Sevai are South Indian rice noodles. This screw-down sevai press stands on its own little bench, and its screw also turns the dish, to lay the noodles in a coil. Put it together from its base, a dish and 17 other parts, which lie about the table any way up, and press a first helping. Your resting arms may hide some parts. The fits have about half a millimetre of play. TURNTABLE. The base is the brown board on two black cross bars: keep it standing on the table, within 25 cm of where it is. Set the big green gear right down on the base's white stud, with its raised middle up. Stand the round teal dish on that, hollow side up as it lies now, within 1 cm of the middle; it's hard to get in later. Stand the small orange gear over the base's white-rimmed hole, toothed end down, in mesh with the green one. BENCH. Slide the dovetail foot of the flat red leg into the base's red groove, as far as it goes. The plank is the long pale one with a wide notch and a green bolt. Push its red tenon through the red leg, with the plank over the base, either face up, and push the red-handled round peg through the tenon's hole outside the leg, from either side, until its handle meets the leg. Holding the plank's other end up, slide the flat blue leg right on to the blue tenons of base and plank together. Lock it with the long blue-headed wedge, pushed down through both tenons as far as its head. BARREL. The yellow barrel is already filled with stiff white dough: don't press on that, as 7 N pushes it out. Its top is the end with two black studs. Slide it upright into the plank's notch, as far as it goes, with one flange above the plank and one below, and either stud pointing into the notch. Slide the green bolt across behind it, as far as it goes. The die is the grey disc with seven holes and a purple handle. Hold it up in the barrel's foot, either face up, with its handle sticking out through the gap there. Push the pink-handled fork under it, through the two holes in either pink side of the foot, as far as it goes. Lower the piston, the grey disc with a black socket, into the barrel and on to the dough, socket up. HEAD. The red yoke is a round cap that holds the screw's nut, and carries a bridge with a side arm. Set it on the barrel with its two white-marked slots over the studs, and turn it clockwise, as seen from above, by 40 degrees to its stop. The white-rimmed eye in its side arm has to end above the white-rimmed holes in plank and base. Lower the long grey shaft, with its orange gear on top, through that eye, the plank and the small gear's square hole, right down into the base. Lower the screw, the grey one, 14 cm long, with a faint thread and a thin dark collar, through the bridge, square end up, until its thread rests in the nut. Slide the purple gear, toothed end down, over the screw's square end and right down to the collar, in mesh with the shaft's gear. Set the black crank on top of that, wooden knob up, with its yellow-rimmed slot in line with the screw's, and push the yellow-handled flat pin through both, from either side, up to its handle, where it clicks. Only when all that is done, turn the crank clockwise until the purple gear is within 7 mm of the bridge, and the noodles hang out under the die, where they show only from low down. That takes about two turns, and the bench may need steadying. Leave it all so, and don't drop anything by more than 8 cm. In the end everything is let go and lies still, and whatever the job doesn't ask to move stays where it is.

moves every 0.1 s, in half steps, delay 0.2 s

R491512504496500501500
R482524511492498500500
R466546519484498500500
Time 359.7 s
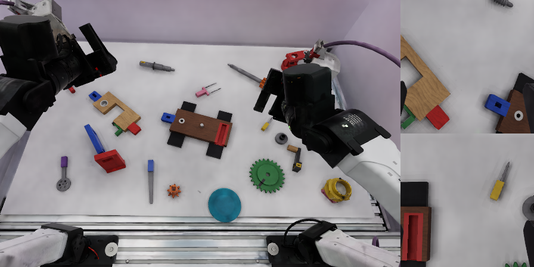C563 R555620338514555582596514475087 L440607354504546589593466514087

R451560527478496503500
R454542522484498504500
R449532525485498508477
R445526528488500509477
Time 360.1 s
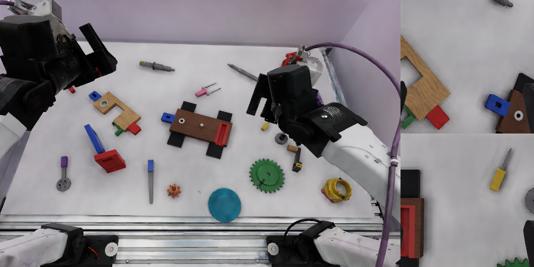C563 R552631340515563576596508475087 L440607354504546589593466514087

R440526533486500510483
R436544534482500509500
R437552530479502507500
R439546527481502507500
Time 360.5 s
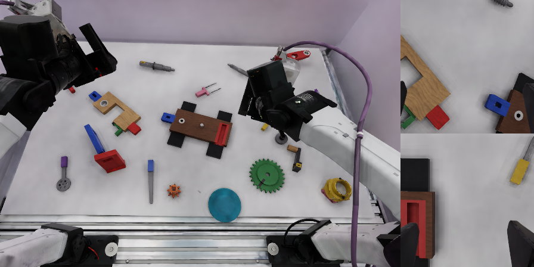C563 R546638344513571569597506475064 L440607354504546589593466514087

R439546527481502505500
R438548526479504505500
R441544527481504505500
R446546524480504503500
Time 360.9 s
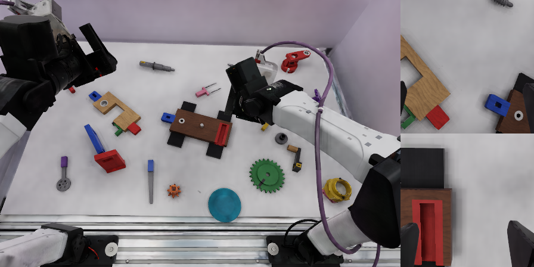C563 R538649348513579560597503475064 L440607354504546589593466514087

R455542517482504502500
R463532515486504501500
R468524512490504502500
R473514509492504502500
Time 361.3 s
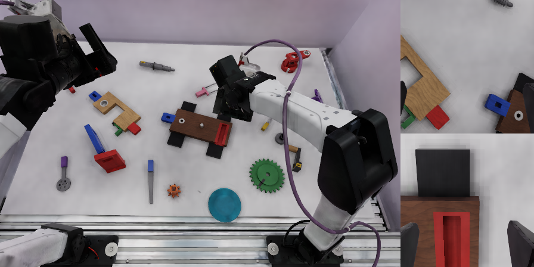C563 R531658352514585551596500474064 L440607354504546589593466514087

R482508509
R486506510
R490506511
R493508512
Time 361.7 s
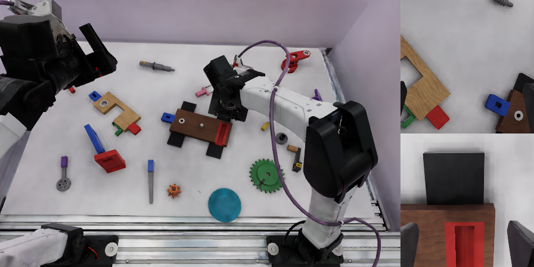C563 R528662353514587547596499473064 L440607354504546589593466514087

R494508516
R495508520
R493504520505502505500
R493500520505502505500
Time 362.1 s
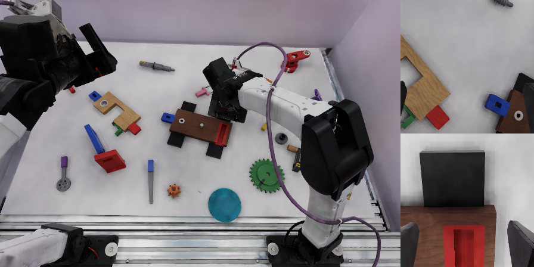C563 R528665353515588545596498473064 L440607354504546589593466514087

R494496518505502505500
R496496516
R497496513
R497496513
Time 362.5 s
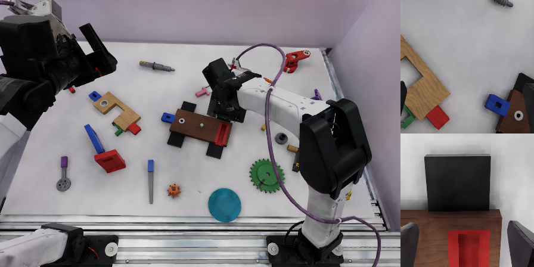C563 R528666354514588546596499473064 L440607354504546589593466514087

R497496511
R497496511
R496494509
R496494507
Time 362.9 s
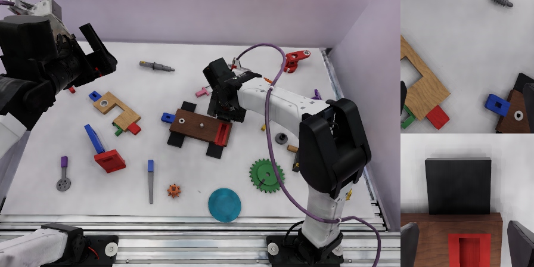C563 R528666355513588546596499473064 L440607354504546589593466514087

R497494505
hold
hold
hold
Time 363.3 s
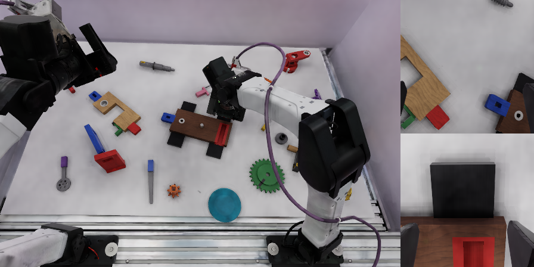C563 R527665356513587547596500473064 L440607354504546589593466514087

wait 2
R504512507
R505524513
R506530517
R504532517500500498500
R501528514
R499520513
R501516512
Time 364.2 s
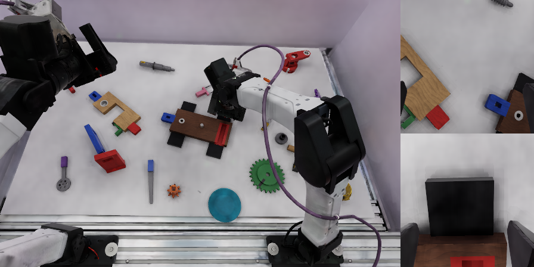C563 R528669358514587547596500471064 L440607354504546589593466514087

R503516514
R503518514
R502518510
R499512506500494498500
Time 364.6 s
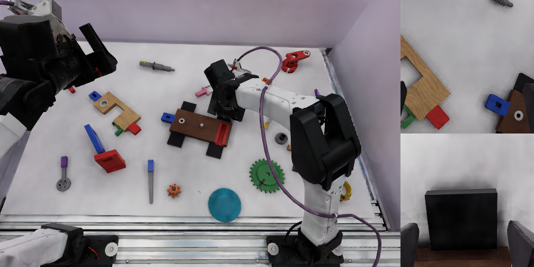C563 R529672359514587547595501470064 L440607354504546589593466514087

R499506502500494498500
R498502500500494498500
R498502500500494498500
R500502500500494498500
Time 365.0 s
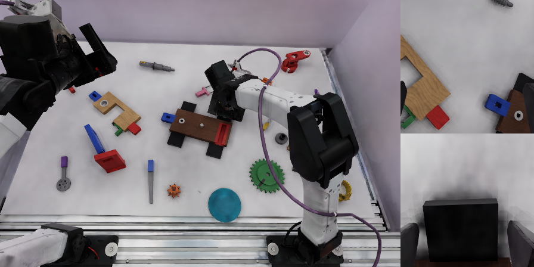C563 R529673360514587547595501470064 L440607354504546589593466514087

R500502500500494498460
R500504500500496498460
R500504498500498498460
R500504498500498498460
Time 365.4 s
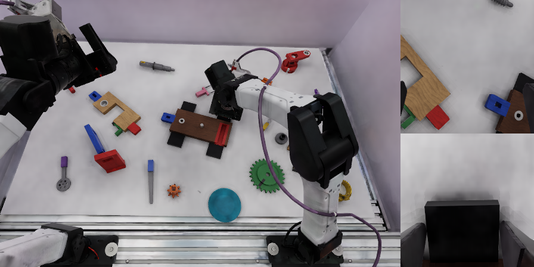C563 R529673361514587547596501471052 L440607354504546589593466514087

R500504498500498498460
R502504500500498498460
R497498503500492498490
R490492509500488500490
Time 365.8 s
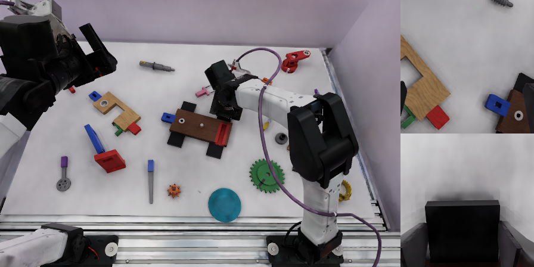C563 R529673361513587547596501471050 L440607354504546589593466514087

R484494512500480500490
R481494515500474498490
R479494515500472498490
R475494516500470500490
R475494514500468500490
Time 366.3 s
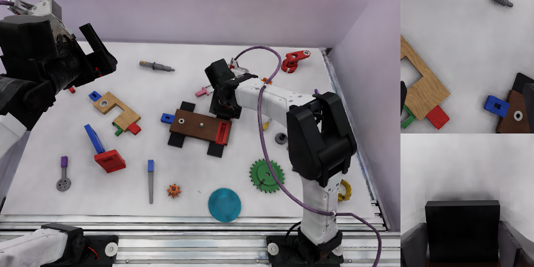C563 R528673362511587548597501477050 L440607354504546589593466514087

R472494513500468500490
R470494512498466500490
R467496510498466500490
R467494508498466500490
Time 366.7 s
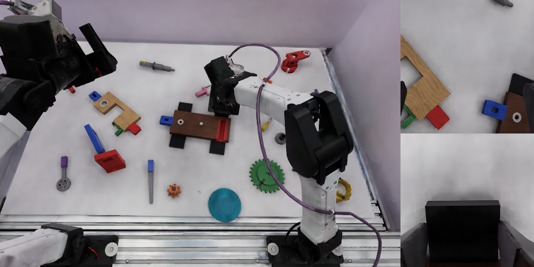C563 R526673365506587549599500487050 L440607354504546589593466514087

R467496506498466499490
R464496505498464499490
R464496503498464499490
R463496501498464499490
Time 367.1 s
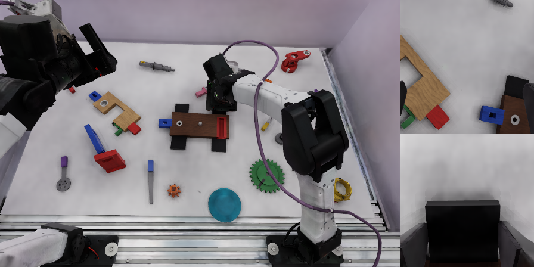C563 R523673367501587550600500498050 L440607354504546589593466514087

R461496499498464499490
R460496497498464499490
R460496496498464499490
R465496490498468499490
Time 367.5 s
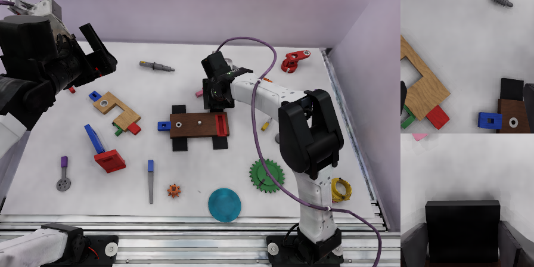C563 R520673370496587550600500509050 L440607354504546589593466514087

R465500490498470499490
R464502488498470499490
R462504489498470499490
R468504487498474499490
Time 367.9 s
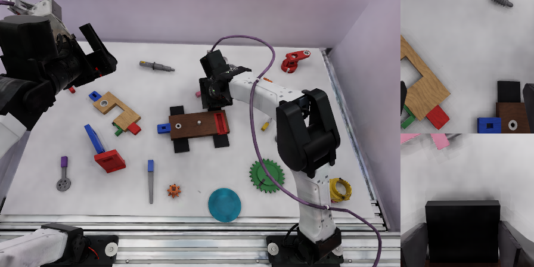C563 R518673371492586550599500517050 L440607354504546589593466514087

R471504484498478499490
R475504483496482499490
R477506483495482497490
R477506481495484497490
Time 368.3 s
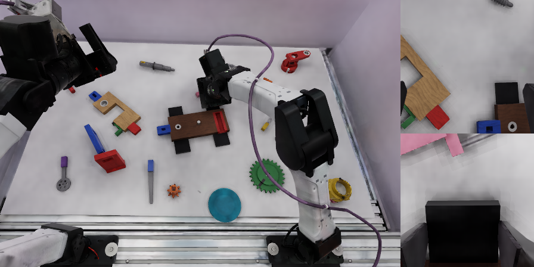C563 R516673372489586550598500522050 L440607354504546589593466514087

R479506481495484497490
R481506480495486497490
R485504481495490497490
R489504482495492497490
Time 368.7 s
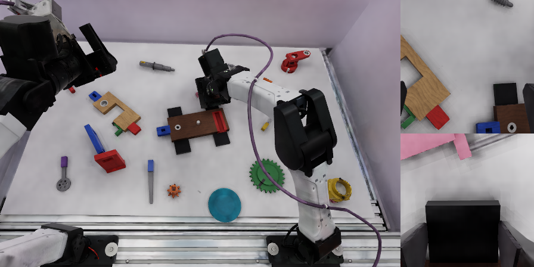C563 R515673372487586550597500525050 L440607354504546589593466514087

R496504483496496499490
R501504485
R505504486
R505504488
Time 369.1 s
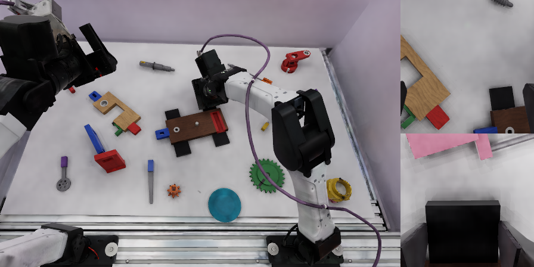C563 R513673371486586549595499530050 L440607354504546589593466514087

R505504488
R505504488
R505506488
R505504488
R505504488
R504504491
R504504491
R504504491
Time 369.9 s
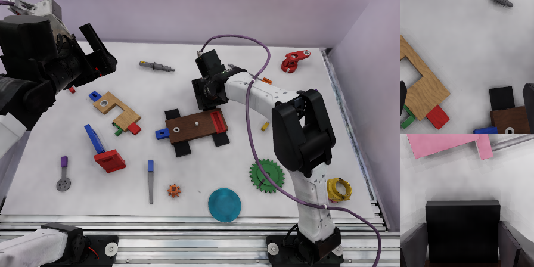C563 R513673371485586550595499530050 L440607354504546589593466514087

R504504491
R504504491
R504504493
R502504493
R502504493
R502504493
R502504493
R502504493
R502504493
R503504495
R503504495
R503504495
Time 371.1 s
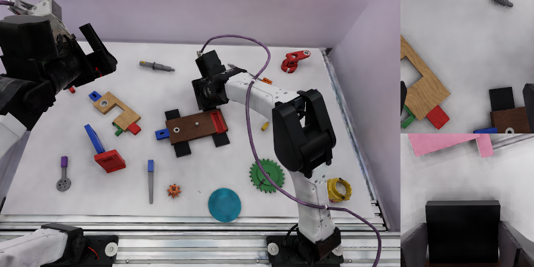C563 R513673371485586549595499530050 L440607354504546589593466514087

hold
hold
hold
hold
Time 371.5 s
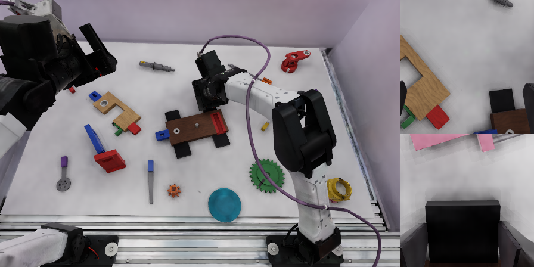C563 R513673370486586549595499530050 L440607354504546589593466514087

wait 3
R500502502
R500500500500500500490
R500500500500500500514
R500500500500500500513
R500500500500500500513
R498496517506500501500
R496496517508500500500
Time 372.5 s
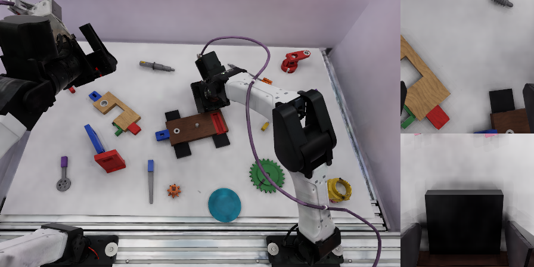C563 R513674368486588545595500530061 L440607354504546589593466514087

R496496517508500500500
R496496517508500500500
R499486513508500500500
R500478508508500500500
R503464497506500501500
R505450488506500501500
R506438484508500500500
R509426477508498500500
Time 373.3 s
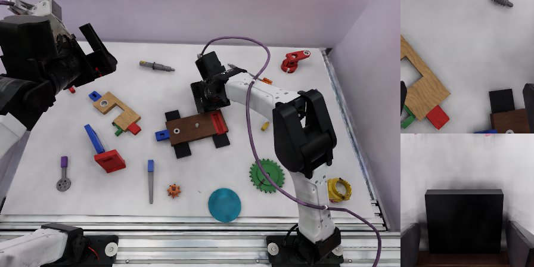C563 R513674368486588545595500530062 L440607354504546589593466514087

R505428486508498500500
R505438495508500500500
R505452505508500500500
R504460509509500502500
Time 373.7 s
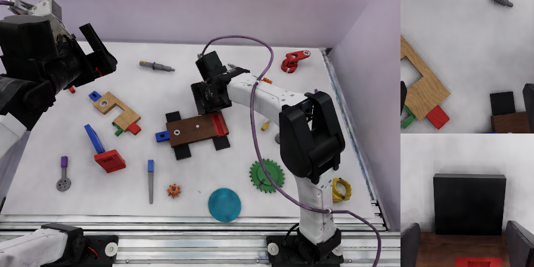C563 R514670364486588545595500531062 L440607354504546589593466514087

R505460511509500502500
R505460511509500502500
R504462509508500500500
R503466512509502502500
R497474521511502503500
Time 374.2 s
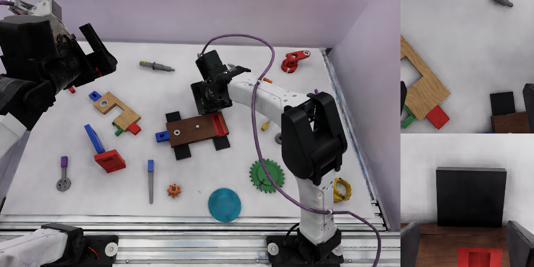C563 R514668362486589544595499531062 L440607354504546589593466514087

R493480531514502505500
R491484531514502505500
R493486531514502505500
R493486529512502505500
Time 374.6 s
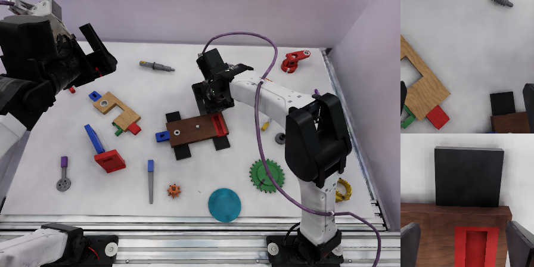C563 R515666360487590542595499532062 L440607354504546589593466514087

R496488524509504504500
R498492517507504502500
R500494510
R499494506
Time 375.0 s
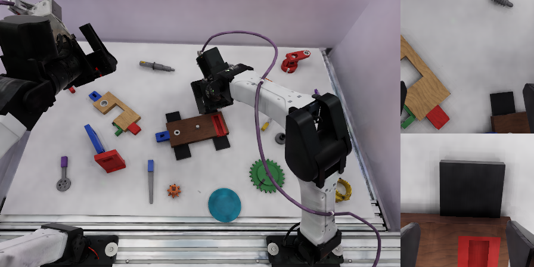C563 R514666363485588545595500532062 L440607354504546589593466514087

R501496504
hold
hold
R509490485498500499522
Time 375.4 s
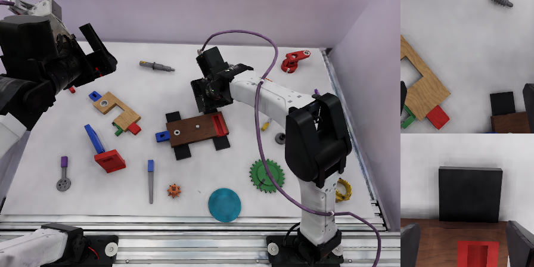C563 R514665364485587547595499532062 L440607354504546589593466514087

R520484472498500499522
R537476450495500497516
R554476427493500496500
R556486426490498494500
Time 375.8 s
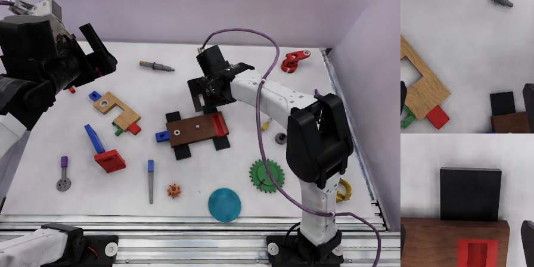C563 R514663363484586548595499532084 L440607354504546589593466514087

R559498424488498493500
R563508421484498492500
R568516409481496490500
R571514402479496491500
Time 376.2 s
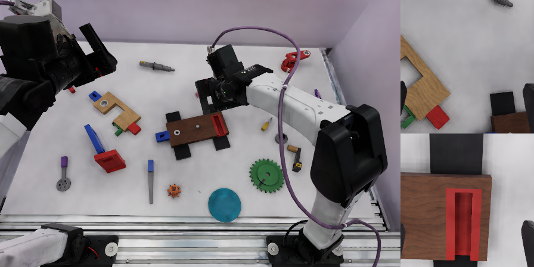C563 R521655356484585550595500531084 L440607354504546589593466514087

R568512401482496492500
R566514399480494495500
R565520397478494495500
R565526395478492493500
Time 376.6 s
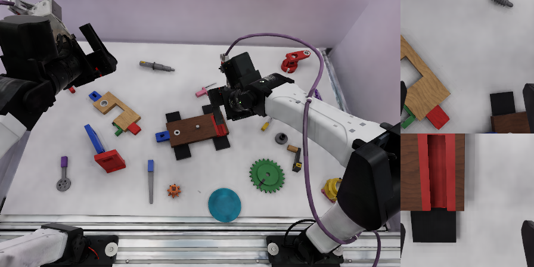C563 R530652345487587548595498530084 L440607354504546589593466514087

R564530393476492494500
R564534392476492494500
R564534392476492494500
R564536393474492494500
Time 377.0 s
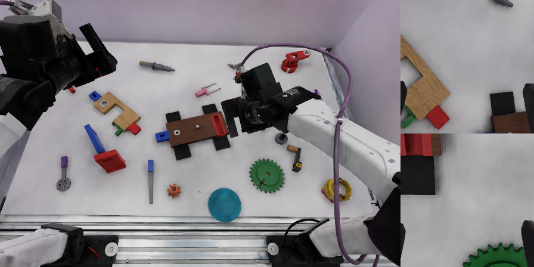C563 R539650334487587547595498530084 L440607354504546589593466514087

R562542392474492494500
R561544390474492494500
R561548388472492495500
R558552393472492497500
